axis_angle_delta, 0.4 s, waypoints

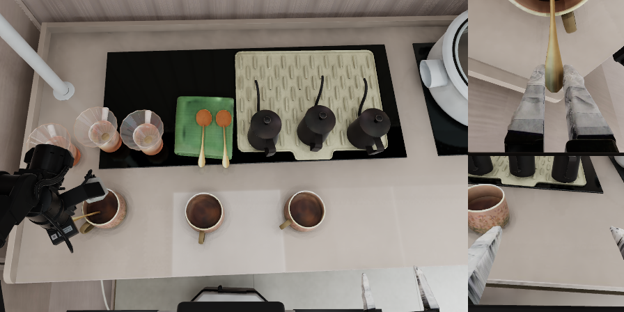R 130 -322 136, 98 7 -17, 7 -100 4, 101. L 239 346 106, -6 16 -98, -84 -54 -4, 17. Camera 154 -1 853, 30 -1 -95, 0 -100 1

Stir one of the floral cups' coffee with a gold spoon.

left position: -0.2 -0.1 -0.9; rotation: -0.70 -0.17 0.69 7.2; gripper: 0.0
